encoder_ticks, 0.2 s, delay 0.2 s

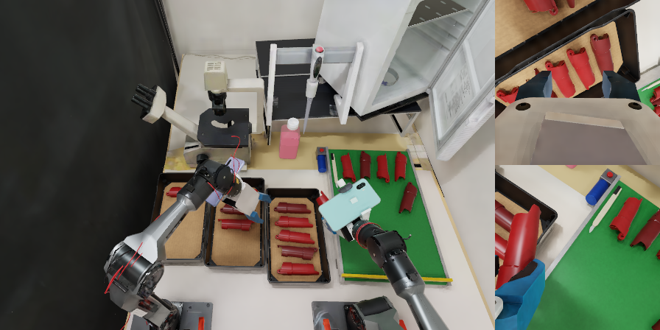R joints 14 49 -37 -2 41 119, 270 -228 136, 66 12 -75, 45 -86 26, 35. L joints -31 93 -83 -14 65 45, 284 -4 156, 18 -39 -90, 87 -38 33, 50. Camera -117 25 1007, 56 2 -83, 1 -100 -2
2202,2605,1623,2028,2512,3398,35,1699,3109,1109,1886,2789,2554,50

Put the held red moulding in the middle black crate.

2390,2618,1587,1978,2548,3371,29,1664,3131,1064,1882,2786,2575,51
